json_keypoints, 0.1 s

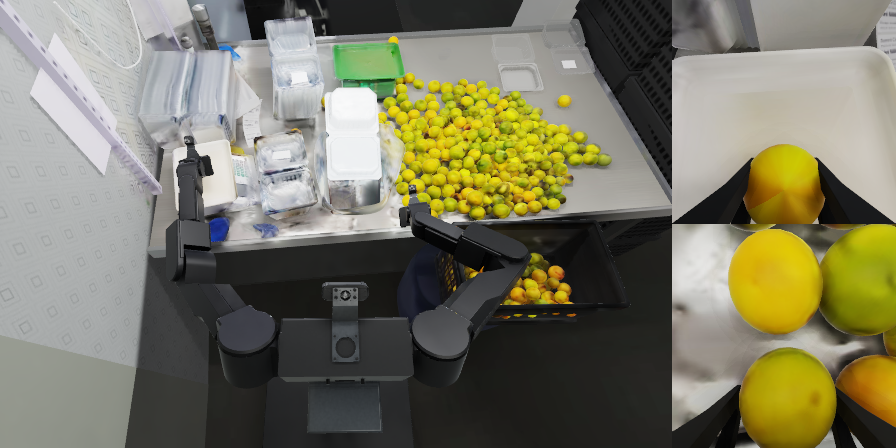R 506 -269 235, 35 -12 -93, 4 -99 14, 57. L 671 491 336, 70 13 -70, 19 -98 1, 38. Camera -123 24 1403, 46 -1 -89, 0 -100 1
{"right": {"points": [464.1, -254.4, 347.1, 504.1, -230.3, 230.0, 507.5, -306.7, 240.9]}, "left": {"points": [587.2, 475.7, 420.8, 676.5, 462.2, 336.6, 665.8, 519.1, 336.0]}}

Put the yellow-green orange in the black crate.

{"right": {"points": [465.5, -255.1, 349.4, 506.9, -230.5, 232.9, 510.0, -306.7, 243.4]}, "left": {"points": [587.1, 474.7, 413.6, 674.5, 463.3, 328.0, 664.7, 515.6, 327.5]}}
